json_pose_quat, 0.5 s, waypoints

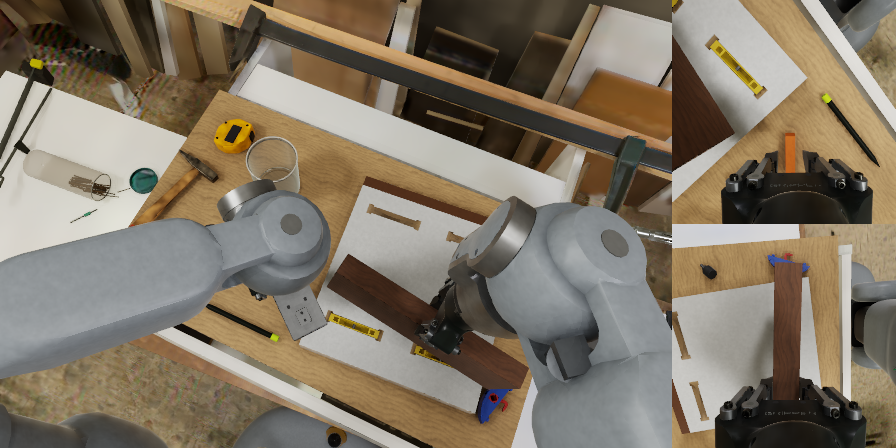R 318 -36 544, -1 16 -99, -99 10 3, 28. L 312 168 440, 11 10 -99, -78 62 -2, 30. Camera 167 18 1161, 34 15 -93, 42 -91 0
{"right": {"position": [0.318, -0.036, 0.544], "rotation": [0.049, -0.666, 0.741, 0.066], "gripper": 0.028}, "left": {"position": [0.312, 0.168, 0.440], "rotation": [0.073, -0.432, 0.898, 0.022], "gripper": 0.030}}

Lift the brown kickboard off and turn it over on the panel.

{"right": {"position": [0.328, -0.046, 0.569], "rotation": [0.086, -0.558, 0.801, 0.198], "gripper": 0.000}, "left": {"rotation": [0.073, -0.432, 0.898, 0.021], "gripper": 0.031}}
